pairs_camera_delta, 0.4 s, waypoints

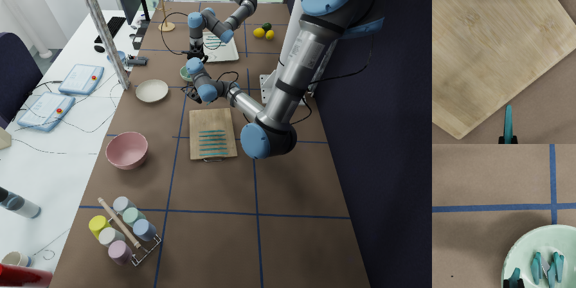R -112 -485 1439, 0 57 82, -100 -5 3, 11. L -24 -251 1275, 23 30 93, -78 -52 36, 9. Camera 994, 0 -57 -82

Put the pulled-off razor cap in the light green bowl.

R: position x=-68 y=+6 z=+44 rotation rx=+0.0 ry=-0.2 rz=-0.2 grip=-11 | L: position x=-22 y=+109 z=-47 rotation rx=+0.6 ry=+21.4 rz=+29.9 grip=-9
